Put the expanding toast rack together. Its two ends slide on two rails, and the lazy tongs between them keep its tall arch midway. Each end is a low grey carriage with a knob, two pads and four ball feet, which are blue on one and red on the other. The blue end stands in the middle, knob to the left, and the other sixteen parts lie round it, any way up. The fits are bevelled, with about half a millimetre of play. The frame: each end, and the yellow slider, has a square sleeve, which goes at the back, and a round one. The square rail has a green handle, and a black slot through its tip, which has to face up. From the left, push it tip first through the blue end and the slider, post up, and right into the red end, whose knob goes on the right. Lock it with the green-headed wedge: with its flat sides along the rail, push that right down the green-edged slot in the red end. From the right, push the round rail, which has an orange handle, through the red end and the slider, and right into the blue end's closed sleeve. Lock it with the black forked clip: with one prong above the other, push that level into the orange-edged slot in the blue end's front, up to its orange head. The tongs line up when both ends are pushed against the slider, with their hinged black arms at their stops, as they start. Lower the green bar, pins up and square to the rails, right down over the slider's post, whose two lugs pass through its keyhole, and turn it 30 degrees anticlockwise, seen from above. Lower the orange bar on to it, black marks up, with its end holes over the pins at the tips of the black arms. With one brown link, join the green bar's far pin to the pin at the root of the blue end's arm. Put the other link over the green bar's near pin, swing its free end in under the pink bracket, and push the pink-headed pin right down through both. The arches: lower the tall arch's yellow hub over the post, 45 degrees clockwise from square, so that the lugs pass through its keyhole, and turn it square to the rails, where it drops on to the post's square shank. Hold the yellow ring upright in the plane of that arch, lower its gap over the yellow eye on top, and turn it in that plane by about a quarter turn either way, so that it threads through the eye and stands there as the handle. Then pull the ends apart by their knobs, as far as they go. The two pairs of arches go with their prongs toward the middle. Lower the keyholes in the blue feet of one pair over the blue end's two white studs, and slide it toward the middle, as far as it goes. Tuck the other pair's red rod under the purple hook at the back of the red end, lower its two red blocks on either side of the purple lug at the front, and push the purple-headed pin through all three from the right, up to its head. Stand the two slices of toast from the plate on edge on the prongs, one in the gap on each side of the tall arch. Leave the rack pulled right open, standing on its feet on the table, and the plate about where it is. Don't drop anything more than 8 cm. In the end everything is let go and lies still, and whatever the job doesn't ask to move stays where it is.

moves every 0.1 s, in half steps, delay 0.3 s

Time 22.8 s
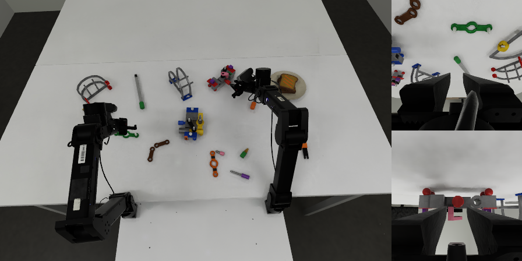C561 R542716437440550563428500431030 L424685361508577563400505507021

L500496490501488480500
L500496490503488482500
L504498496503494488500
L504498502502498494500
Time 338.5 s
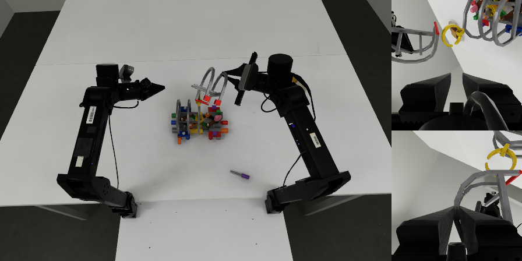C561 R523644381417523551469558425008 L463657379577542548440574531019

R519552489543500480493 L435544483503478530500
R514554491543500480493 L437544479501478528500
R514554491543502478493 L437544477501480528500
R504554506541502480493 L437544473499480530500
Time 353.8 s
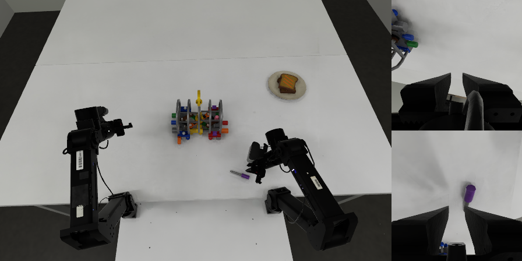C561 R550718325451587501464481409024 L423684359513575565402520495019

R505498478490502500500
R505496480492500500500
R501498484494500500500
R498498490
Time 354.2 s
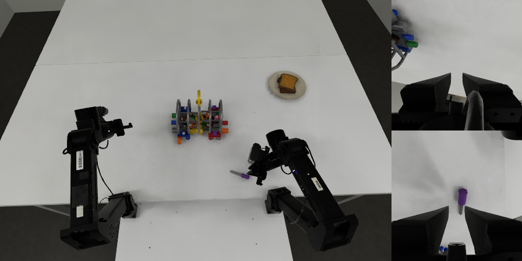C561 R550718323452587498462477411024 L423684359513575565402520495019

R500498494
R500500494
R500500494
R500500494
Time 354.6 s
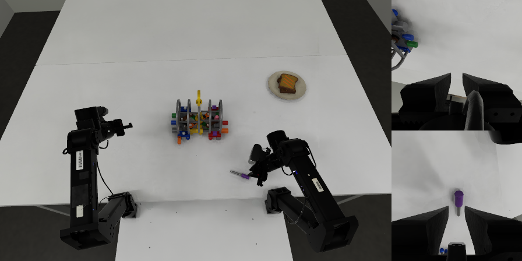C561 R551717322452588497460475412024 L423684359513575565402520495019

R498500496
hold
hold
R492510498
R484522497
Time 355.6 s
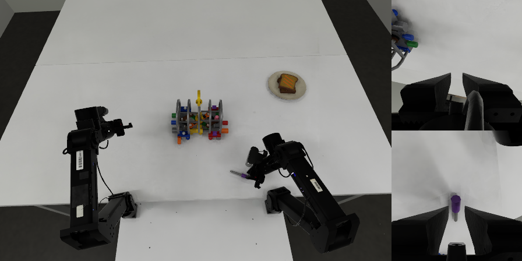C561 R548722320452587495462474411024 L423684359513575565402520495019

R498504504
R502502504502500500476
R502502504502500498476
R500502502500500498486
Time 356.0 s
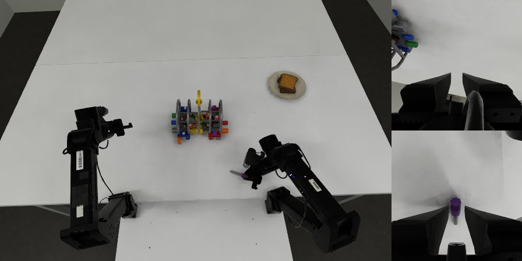C561 R547724320451587496461474412019 L423684359513575565402520495019

R500502502500500498486
R502502504502500500486
R502482504
R500462502
R500448498
R500448494
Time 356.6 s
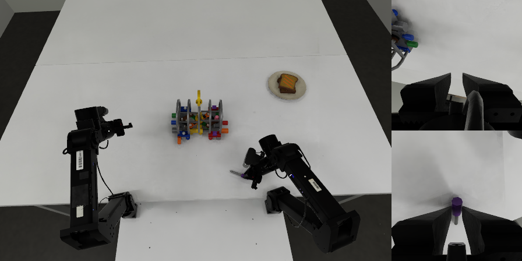C561 R547722321451587496461475411015 L423684359513575565402520495019

R500468494
R500490494
R500498496
hold
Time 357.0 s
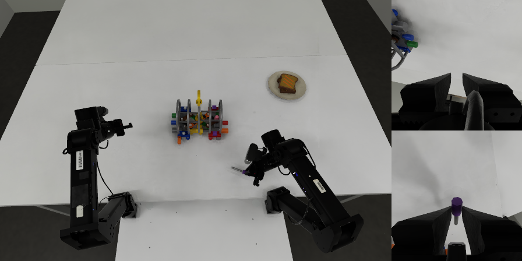C561 R547714321451587497461475411015 L423684359513575565402520495019

hold
R497500520510494500490 L510502508496510502500
R494502542520488501490 L517504519494522504500
R489502562532484502490 L527506527494534506500
R489502572538480500490 L531508528496540508500
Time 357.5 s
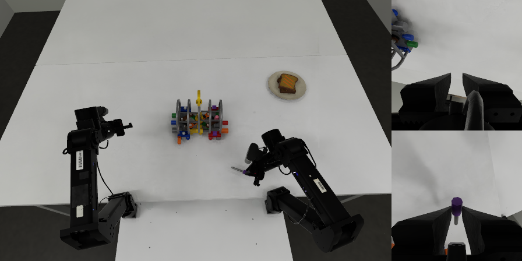C561 R547714323452588498463477410015 L424684360514576564402520498019

R488500576540480500490 L533508530496542506500
R488498576540480498490 L535508530496544506500
R490496576540480498490 L537510530498544504500
R490496576540480496490 L537512528498544502500
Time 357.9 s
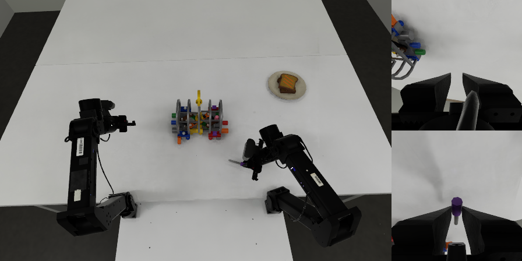C561 R545715335452587511474497404015 L429687366525579555403516520019

R490492576542480496490 L537514528498544502506
R492490576542482496490 L537514528500544502506
R494488576540482494490 L539516528500544500500
R494490574540482492490 L541518526502544498500
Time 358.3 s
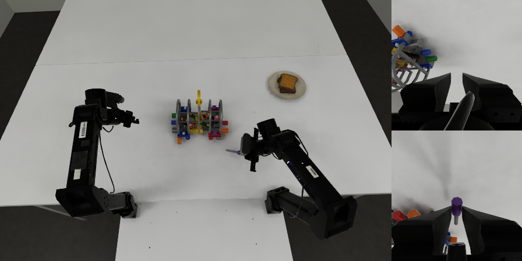C561 R543715347452584523484518403015 L434689372536581547410515542021

R495488568538484492490 L541520526502544496500
R495486564536488494490 L541520526502544496500
R498492538522492495490 L543522524502544494500
R499496518510496498490 L545524522502544492500
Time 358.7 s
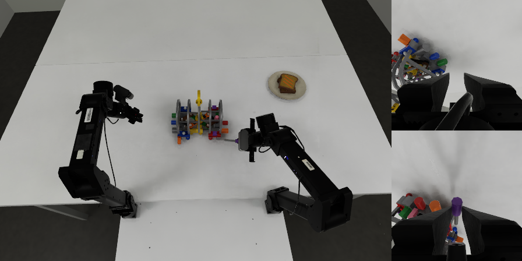C561 R542714359452579538497542409015 L441693378546581536425515564024

R500498506 L545526522504544490505
L545526522504544490505
L547528520507544488500
L547530518507542488500
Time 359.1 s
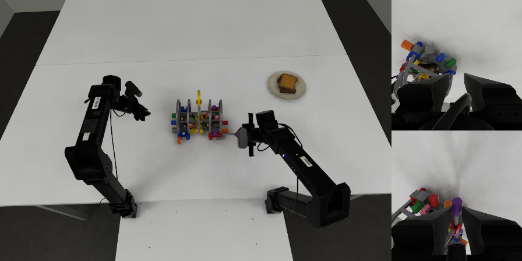C561 R542713364452576543501550413015 L448698383557579524445515582027

L547534516507542486500
L547534516507540484500
L532522506503526488500
L530518503503522488500
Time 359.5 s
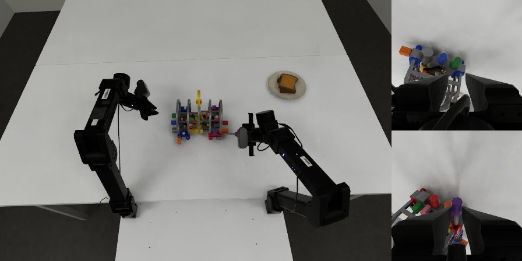C561 R542713364452576544501550413015 L455704389566575512469513594029

L530518505503522488500
L532524504503524488500
L524518501500518490500
L520512499500514490505
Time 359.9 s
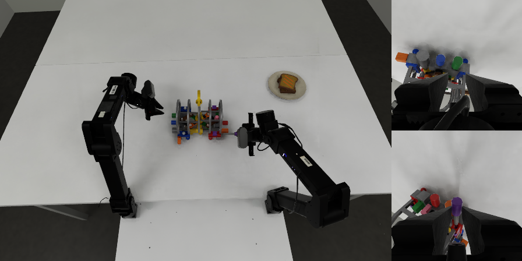C561 R542713364452576544501550413015 L460709392571570504485509598029

L520512499498512490505
L518512497498510490500
L518512497498510492500
L516510497498510492500
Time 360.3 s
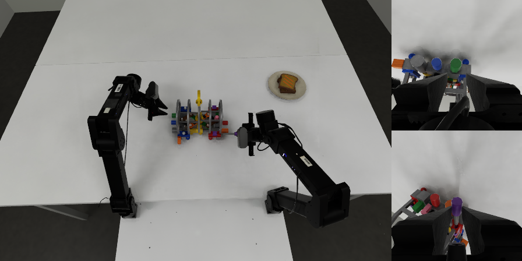C561 R542713364452576544501550413015 L464712393574567499495507600033

L518512497496510492500
L514508495496508492500
L510506494496504494500
L508502494496502496500
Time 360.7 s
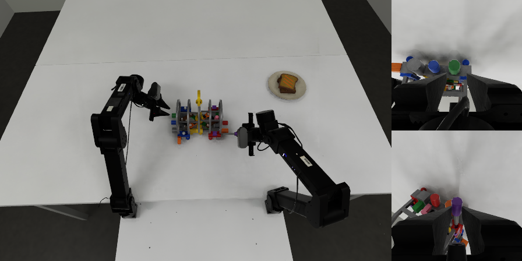C561 R542713364452576544501550413015 L466714394575566496501505600033

L506502494494502496500
L506502492494502496500
L506502492494500496500
L504502494
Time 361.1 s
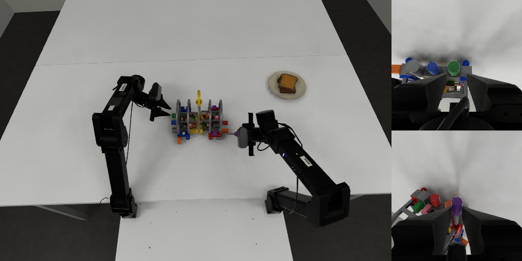C561 R542713364452576544501550413015 L466714394576565495502505600033

L504500496
hold
hold
hold
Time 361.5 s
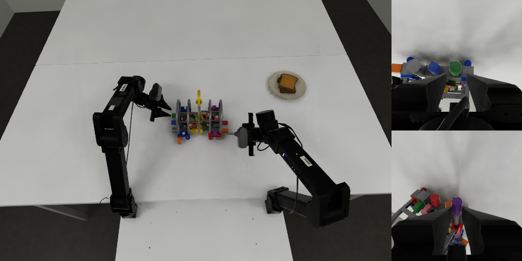C561 R542713364452576544501550413015 L467714393577564494503506600033

hold
L510508498
L518516499
L516512501
R492500500 L514508503
R486500499 L512508503
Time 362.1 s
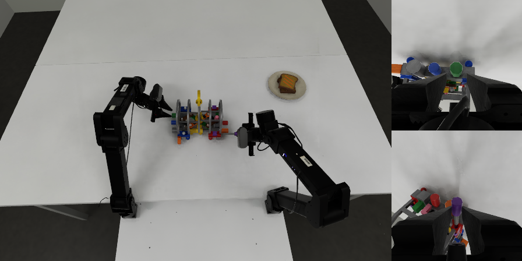C561 R542713364452576544501550413015 L469716392577564493503507600033

R490500502 L512504503
R492500504 L510502502
R490500504 L510504502
R492500502 L508504502
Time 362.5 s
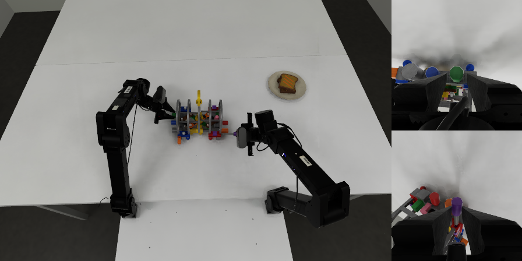C561 R540713364451576543501550413015 L471718392577564493503507600033

R492500502 L504500502
R490500504
R492500504 L500496502
L500496502502500500466
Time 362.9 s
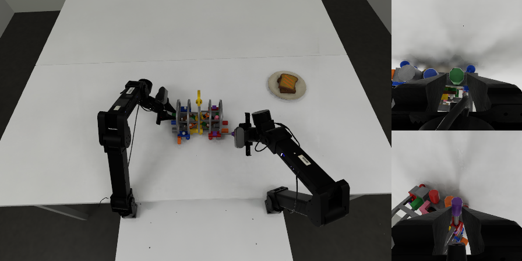C561 R538713364451576543501550413015 L473720392577564493503507600033

L500496502502500500466
L500496502502500500478
L500498502502500500478
L500498502500500500478
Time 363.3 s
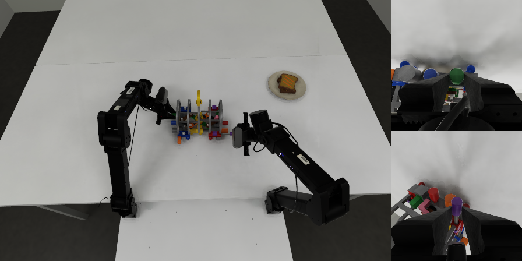C561 R537713365451576543501550413015 L473720392577564493503507600022

hold
hold
hold
hold
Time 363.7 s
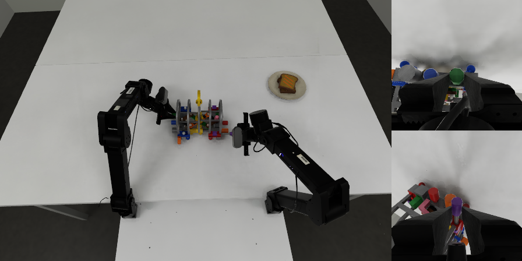C561 R537713365452576544500550413015 L473719392577564493503507600022

R492498500
R486500499
R482500501
R482500501
R482502501
R482500501
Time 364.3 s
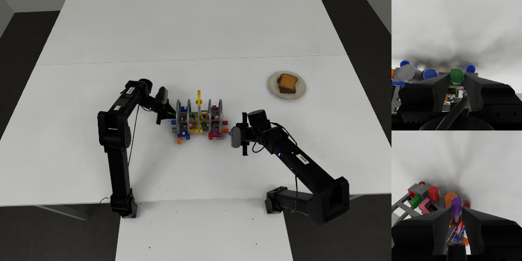C561 R535713365452576544500550414015 L473719392577564493503507600022

R482500501
R482500499
R488502499
R490502502
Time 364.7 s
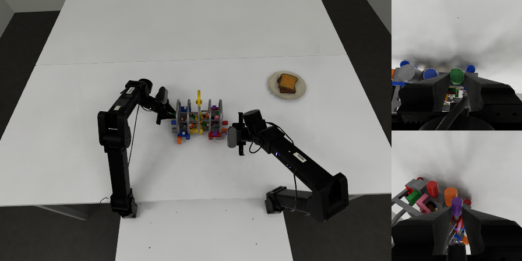C561 R531713365452576544500550414015 L473719392577564493503507600022

R488500501
R488500499
R488502499
R486502501
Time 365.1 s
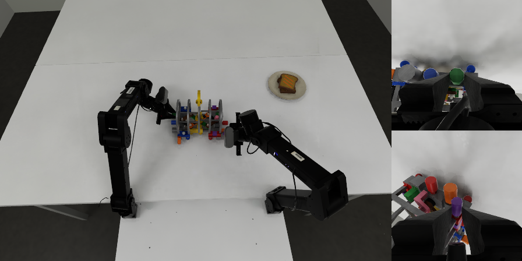C561 R529713365452576544500550413015 L473719392577564493503507600022

R488502501
R492502500
R496500500
R496502500
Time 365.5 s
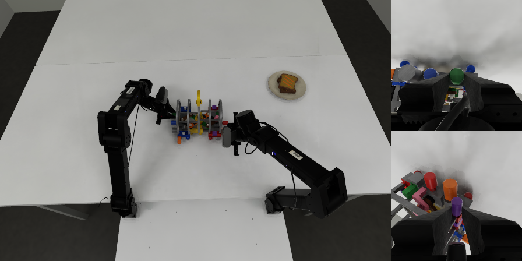C561 R527713365453576544500550414015 L472719392577564493503507600022

R496502500
R496502500
R496502500
R496500500
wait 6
R498500498500498500514
R500500500500500500513
R506490492500500500510 L502498498500500498514
R517478485 L502498498500500498511
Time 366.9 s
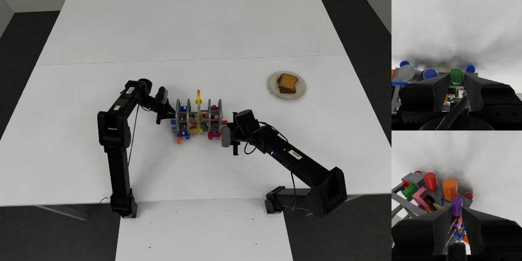C561 R526713366453576545500550414021 L472719392577564494503507600022

R515482487 L500500498500500500508
R517484485 L478504501500500510500
R521480481 L464496502500500510500
R515482485 L466494500500500506500
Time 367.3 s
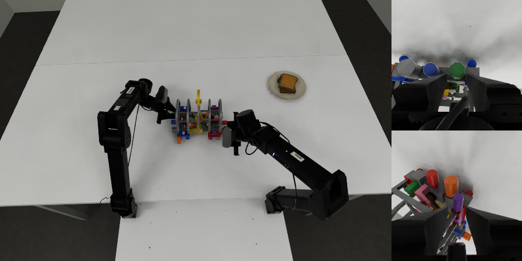C561 R527710364452575545500551414027 L474717392580560493504507600032

R506494490 L472502499498500506500
R504504492 L478504499498500506500
R504502494 L482502499498500506500
R504502496 L478504499498500506500
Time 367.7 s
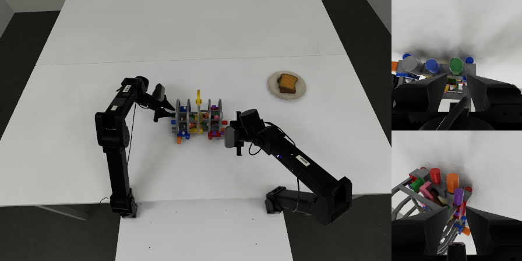C561 R529707362452575545500551414027 L470714393579561494503506600032

R504502496 L482508499498500506500
L488512497498500506500
L490514498498500506500
L490514498500500506500
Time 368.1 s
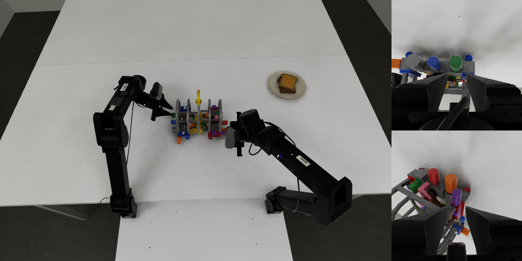C561 R529707362452576544500551414027 L468713393579561494503506600032

L490514498500500506500
L492512500500500506500
L494506502
L496504502
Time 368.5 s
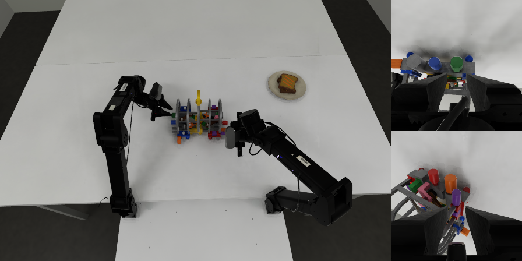C561 R530707362452576544500550414027 L468714393578562494503507600032

L496504500
hold
hold
hold
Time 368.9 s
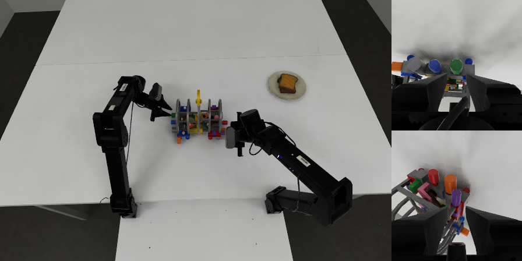C561 R530707362452576544500550414027 L467714393577563494503506600032

hold
R505488520496512502507 L486488493496490506500
R512476541492522504507 L473472489491478512500
R519468557490532506511 L463456486491468514500
R525470559490536506508 L459452486491464514500
R529472559490538506511 L457458484491462514500
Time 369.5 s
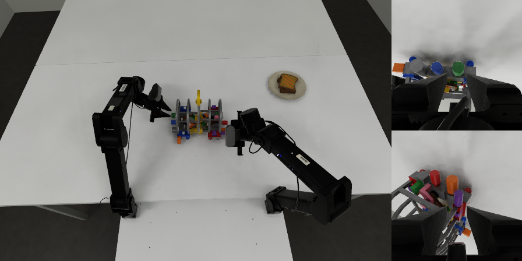C561 R530705365454577545495548413033 L465713391575566496498509600032

R529474559488538507508 L459460480491460514500
R533476560488538507511 L461460480491460512500
R535478560488538507508 L459462480492458510500
R537478558490540506511 L459466480494458508500
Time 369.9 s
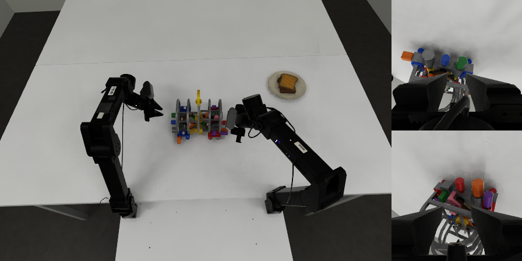C561 R535699377461578549473542413047 L456705387568573508474513596032

R539480558490540506508 L461466480496458508500
R541482556490540508511 L463466478496458506500
R545484556490540508508 L461468478498458506500
R547488554492538508511 L461470478498458504500
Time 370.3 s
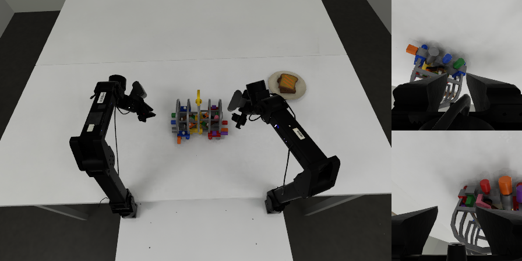C561 R541694388470580552452535420061 L449698382559578521450516585032

R550490552492540508508 L463472478500456504500
R552494551492540508510 L465474476502456502500
R554498551492540508506 L465474476502456502500
R556506549494540508506 L465474478504456500500
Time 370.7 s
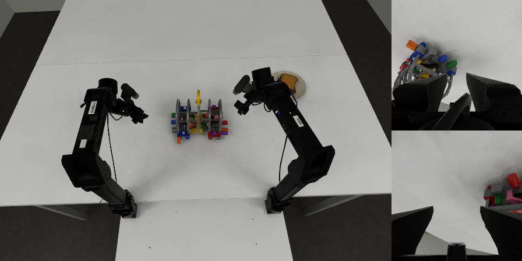C561 R550691399478581554432527432075 L442693376549581533429516568032

R556512549494540508500 L465476476504456498500
R556516547494540508500 L465476476506456498500
R558520547494538508500 L465476476506458498500
R560522543496538508500 L465478478508458496500
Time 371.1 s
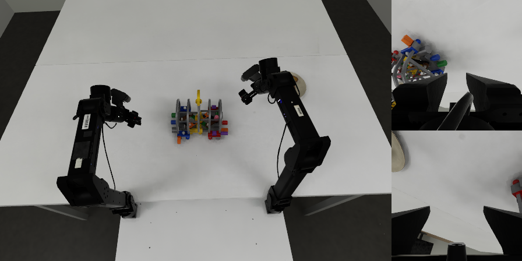C561 R561692409487583555414519452084 L435690369537581545411516544032

R560524541496538506500 L465480476508456496500
R560526539496538506500 L467480476510456494500
R562528537496536506500 L467480476512456495500
R562530535498536506500 L469482480512460495500
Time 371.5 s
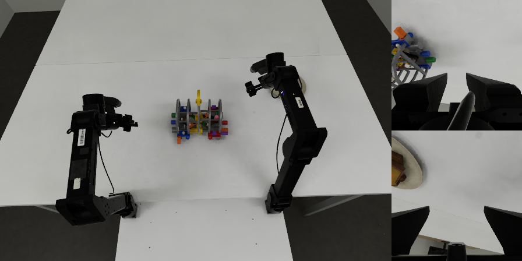C561 R570695416495584554406513470084 L430688364526580554404517523032

R564530533498536506500 L473482483512464495500
R564528533500536506500 L482486493510478496500
R565528531500536506500 L490488504508490500500
R567530529500536506500 L494488508506496502500
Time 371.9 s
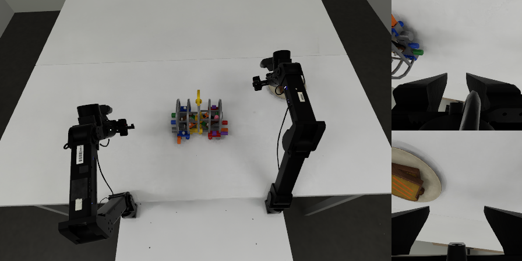C561 R581700423502585552401508491084 L425686358515577562402520499032

R567532525500536504500 L496488506506496502500
R543522516500524502500 L498488506506498500500
R539520514500522502500 L498486506508498500500
R539518516500522502500 L498490506506500500500
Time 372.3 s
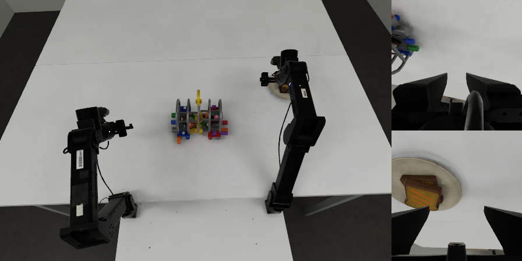C561 R593705427509586550401503512084 L424686358513577562402520495032

R541524514500522500500 L498494502
R530520507498516500500 L500496502
R528514507500514498500
R526514507500512498500
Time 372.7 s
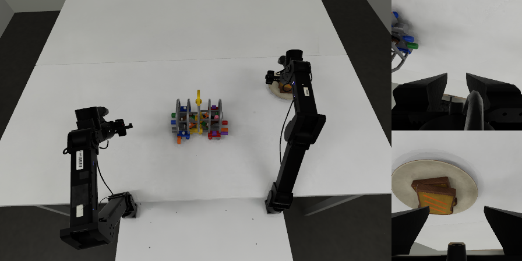C561 R599709429512587549403500524084 L423685359512575565402520495032

R526514507500512498500
R522514509500510500500
R522512509500510498500
R520514507500510498500
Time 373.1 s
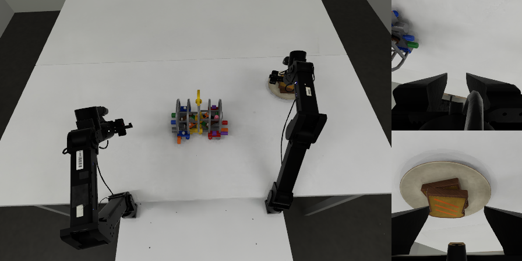C561 R604710430515587548405499531084 L424685359513575565402521496032

R522514505498510498500
R518512505500510498500
R512510503498506498500
R510508502
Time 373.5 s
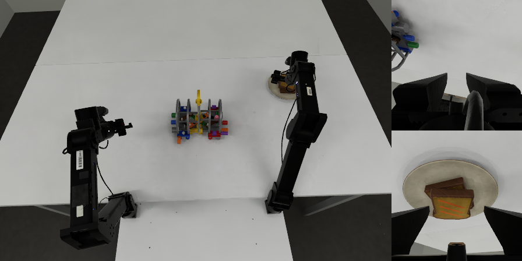C561 R607711431516587547406498535084 L424684359513575565402521496032

R508506502
R506508500
R506508502
R506506502
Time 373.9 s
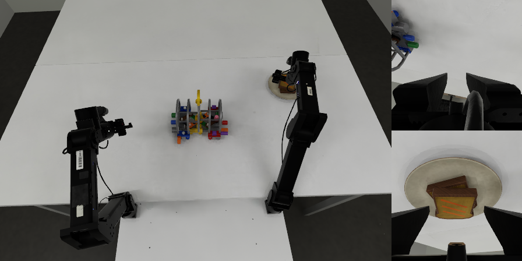C561 R608712431516587547407498536084 L424684359513575565402521496032

R502504500
hold
hold
hold
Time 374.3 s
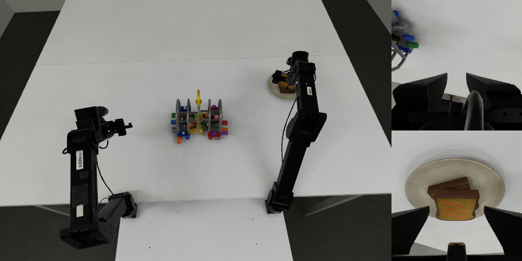C561 R608713431518587546407500537084 L424684359513575565402521496032

hold
R504508508
R505520514
R507528516
R507528512
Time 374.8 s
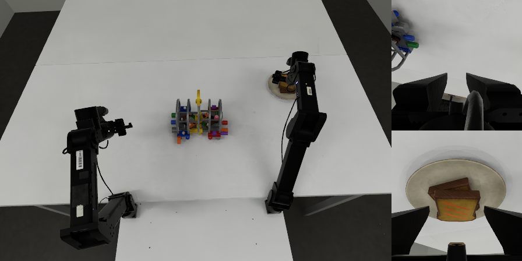C561 R608713431518587546407500537084 L424684359513575565402521496032

R507520512
R505516512
R504512506
R502506502
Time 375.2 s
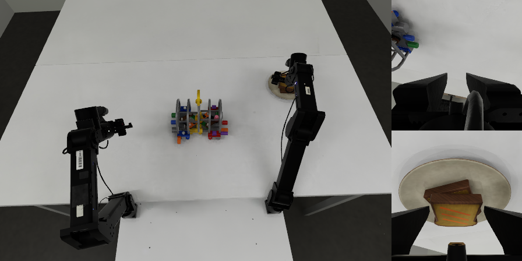C561 R609718434518587546407500537084 L424684359513575565402521496032

R502504502500500500460
R502504500500500500460
R502504500500500500460
R502504500500500500460
